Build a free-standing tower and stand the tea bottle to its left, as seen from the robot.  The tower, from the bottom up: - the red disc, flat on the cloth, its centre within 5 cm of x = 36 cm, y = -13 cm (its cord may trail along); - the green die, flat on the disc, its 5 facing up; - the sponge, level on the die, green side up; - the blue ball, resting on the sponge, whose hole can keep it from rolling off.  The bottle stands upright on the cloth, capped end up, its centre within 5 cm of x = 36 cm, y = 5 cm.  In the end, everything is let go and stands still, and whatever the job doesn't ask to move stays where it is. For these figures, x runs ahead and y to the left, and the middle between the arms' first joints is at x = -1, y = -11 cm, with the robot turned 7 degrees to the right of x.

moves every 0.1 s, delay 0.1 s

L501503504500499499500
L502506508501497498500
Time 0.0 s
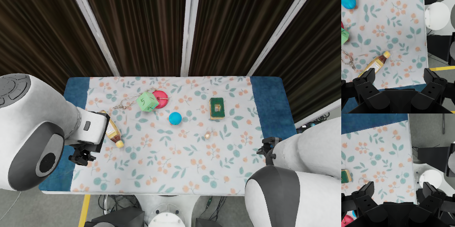C567 R555642267499600499485499401085e539556151 L433642287501600500485500401085e414555171

L505515519501493494500
L508523530502489491500
L510531537501486489500
L510536541501485488500
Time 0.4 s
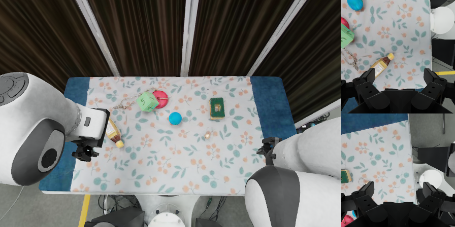C567 R555642267499600499485499401085e539556151 L435645293507600503491504400085e415553176

L510536539500485489500
L510536541500485488500
L511534542501484488500
L511531542501485489500
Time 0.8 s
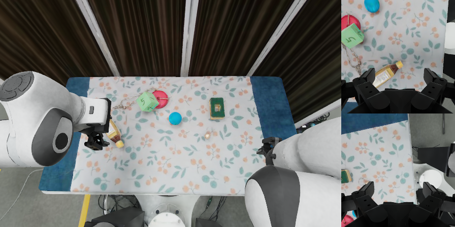C567 R555642267499600499485499401085e539556151 L437654304518598506506505400085e416550189

L512532543501485489500
L513532543501486489500
L513532543501486489500
L512534544502487489500
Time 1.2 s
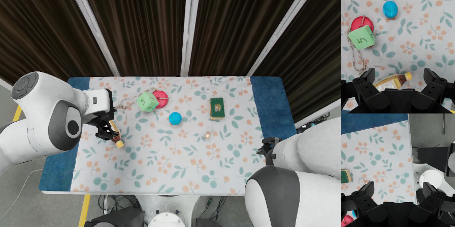C567 R555642267499600499485499401085e539556151 L441662314528595511522505402085e417548203

L511535545502487489500
L509534544502487490500
L508535544502487490500
L509535545502487491500
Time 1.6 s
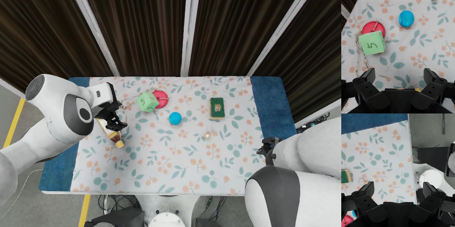C567 R555642267499600499485499401085e539556151 L444670325538591518535503407085e420548218

L508534544502488492500
L510536545502489493500
L512536544502491494500
L512535541502492495500
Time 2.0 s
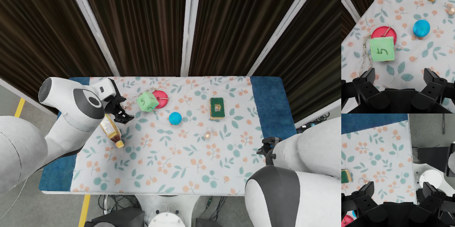C567 R555642267499600499485499401085e539556151 L447678336545586524546500411085e424552231

L510528533501494498500
L510525528501496499500
L509521525501497500500
L509518522
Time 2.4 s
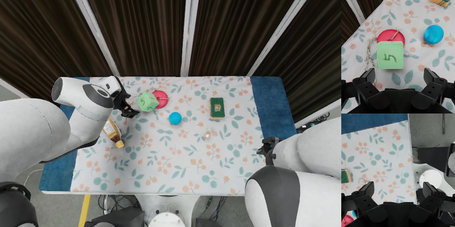C567 R555642267499600499485499401085e539556151 L450686344547585526550499414085e428556242

L508517519
L507515516502498500500
L505514514
L504513512
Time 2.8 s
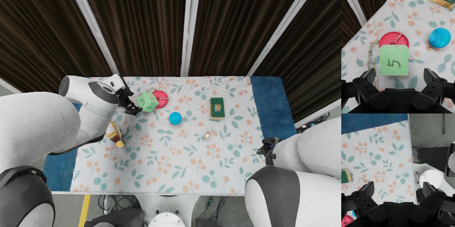C567 R555642267499600499485499401085e539556151 L452688347547584527551499414085e430558246

L504512512
L504512512
L504511511
L503510509
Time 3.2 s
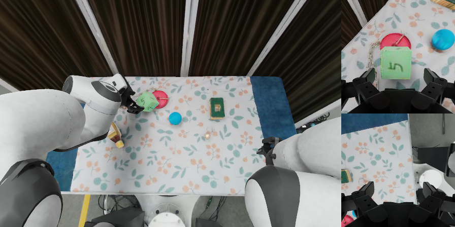C567 R555642267499600499485499401085e539556151 L454690349547584527551499414085e431560248

L502508507
L501507505
L500506504
L500505504
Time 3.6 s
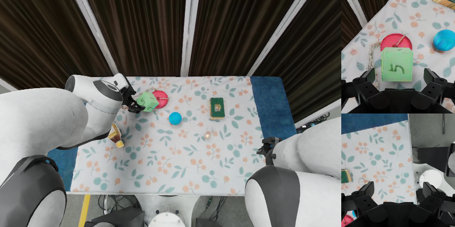C567 R555642267499600499485499401085e539556151 L454691350547584527551499414085e431561249

L500505504
L500505504
L500505504
L500505503
L500505503
L500504502
L500503502
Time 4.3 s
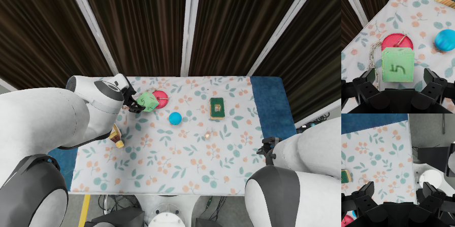C567 R555642267499600499485499401085e539556151 L454691350546584528552500414085e431561250

L500502502
hold
hold
hold
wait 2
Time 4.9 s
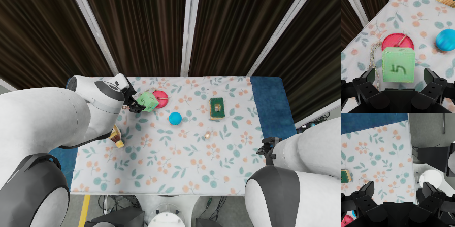C567 R555642267499600499485499401085e539556151 L454692351546584528552500415085e432561250

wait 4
L501503501
L503508502
L507516505
L510521507499501500500
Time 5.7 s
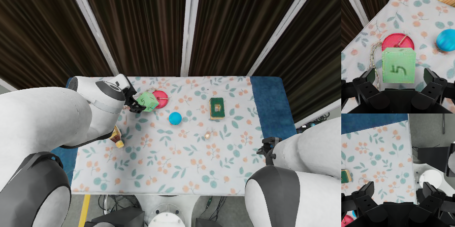C567 R555642267499600499485499401085e539556151 L455693351546584528552500415085e432562252

L509520507
L509519508
L507517508
L506514508
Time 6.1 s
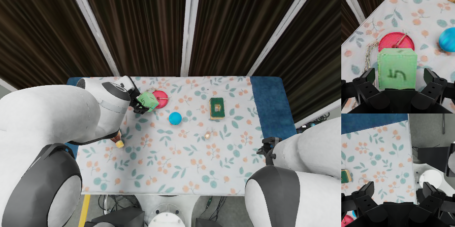C567 R555642267499600499485499401085e539556151 L458699352546584527551499414085e434565256

L505512507
L504510506
L503506505
L503505504
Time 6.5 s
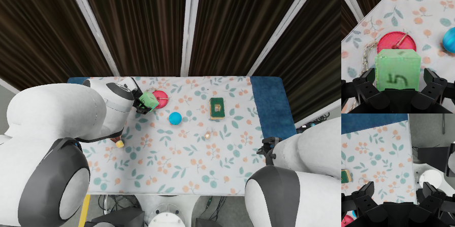C567 R555642267499600499485499401085e539556151 L460703354546584527551499414085e435568258

L503506504
L503506504
L502505504
L501503503
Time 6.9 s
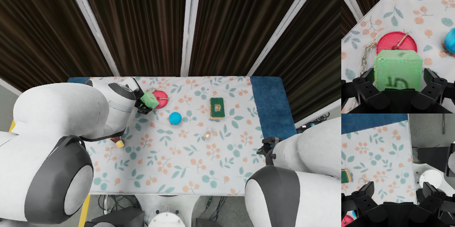C567 R555642267499600499485499401085e539556151 L461704354546584527551499414085e435569259

L500501503
L500500502
hold
hold
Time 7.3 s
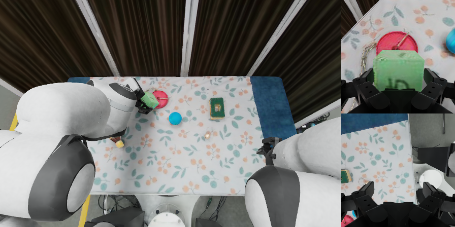C567 R555642267499600499485499401085e539556151 L461705355546584527551499414085e436570260

hold
L499499501501500500460
L499499501501500500460
L499500501500500500460
L500500500500500500460
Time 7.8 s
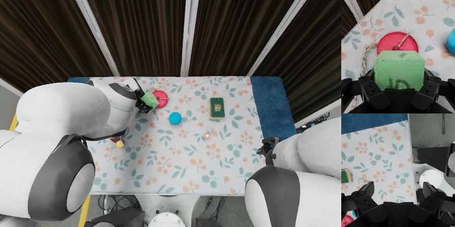C567 R555642267499600499485499401085e539556151 L461705355546584528551500414064e436570260

L500500500500500500460
L500500499500500500460
L500500499500500500460
L500500499500500500460
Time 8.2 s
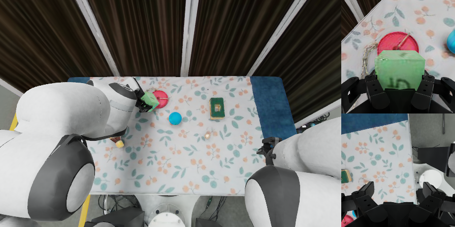C567 R555642267499600499485499401085e539556151 L461705355546584528552500414059e436570260

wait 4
R497502503500498500500 L499497499
R494504507500496500500 L499494498
R486509517501490499500 L497486498
R479513526502485499500 L496477497
R473519534502481498500 L494468495
